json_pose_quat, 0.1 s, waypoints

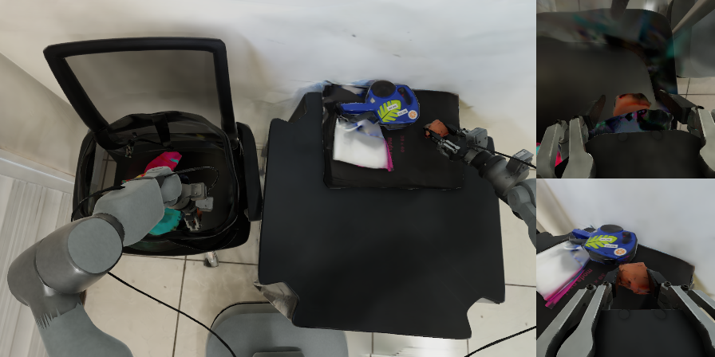R 676 -413 61, 75 43 -50, 50 -87 0, 44. L 449 277 -181, -12 -14 -98, -99 -5 13, 88. Camera 345 87 894, 21 -3 -98, 1 -100 3
{"right": {"position": [0.676, -0.413, 0.061], "rotation": [0.131, -0.836, -0.222, -0.483], "gripper": 0.044}, "left": {"position": [0.449, 0.277, -0.181], "rotation": [0.095, 0.725, -0.682, 0.005], "gripper": 0.088}}

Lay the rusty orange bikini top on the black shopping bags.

{"right": {"position": [0.676, -0.419, 0.059], "rotation": [0.132, -0.836, -0.226, -0.482], "gripper": 0.039}, "left": {"position": [0.449, 0.275, -0.189], "rotation": [0.102, 0.722, -0.684, 0.002]}}
